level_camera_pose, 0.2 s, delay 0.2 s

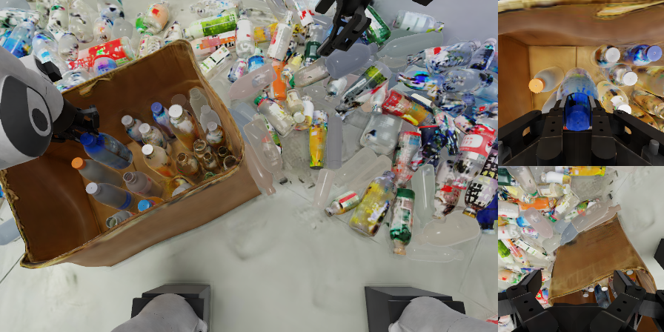R 122 411 372, -35 93 1, -3 0 -100, 85. L -385 599 256, -4 100 7, 90 1 44, 23. Camera 938, -1 96 29, 100 1 0
R531603343465593501497500400085 L404650314496600507590501544023

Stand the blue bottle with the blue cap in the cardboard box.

R530603344465594501496500400085 L404677316495599511591500542000
